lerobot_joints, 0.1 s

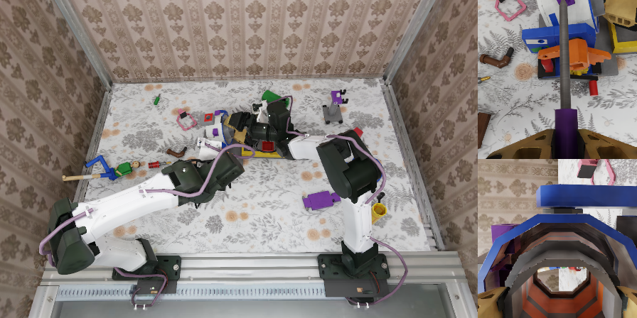R joints 29 119 68 33 -41 73, 417 51 128, 31 92 -25, -1 -26 -97, 64. L joints -59 75 64 -54 -38 -45, 238 107 189, 68 3 -73, -7 -99 -11, 14. Camera -158 1 948, 49 3 -87, 0 -100 -3
{"right_j1.pos": 29.1, "right_j2.pos": 118.8, "right_j3.pos": 67.8, "right_j4.pos": 32.6, "right_j5.pos": -40.6, "right_j6.pos": 73.1, "right_grip.pos": 69, "left_j1.pos": -58.7, "left_j2.pos": 75.3, "left_j3.pos": 63.8, "left_j4.pos": -54.1, "left_j5.pos": -38.0, "left_j6.pos": -44.8, "left_grip.pos": 15}

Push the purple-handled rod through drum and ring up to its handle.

{"right_j1.pos": 29.1, "right_j2.pos": 118.8, "right_j3.pos": 67.8, "right_j4.pos": 32.6, "right_j5.pos": -40.6, "right_j6.pos": 73.1, "right_grip.pos": 25, "left_j1.pos": -61.2, "left_j2.pos": 74.7, "left_j3.pos": 59.5, "left_j4.pos": -51.4, "left_j5.pos": -41.6, "left_j6.pos": -47.6, "left_grip.pos": 0}
